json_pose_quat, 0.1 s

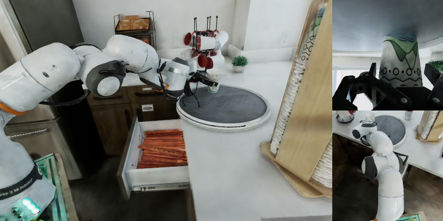R 948 32 81, 85 -32 -41, 35 94 0, 88. Camera 197 -593 459, 47 73 -50, 81 -58 -7
{"arm": {"position": [0.948, 0.032, 0.081], "rotation": [0.533, 0.151, 0.827, -0.098], "gripper": 0.088}}

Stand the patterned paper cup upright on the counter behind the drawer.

{"arm": {"gripper": 0.081}}
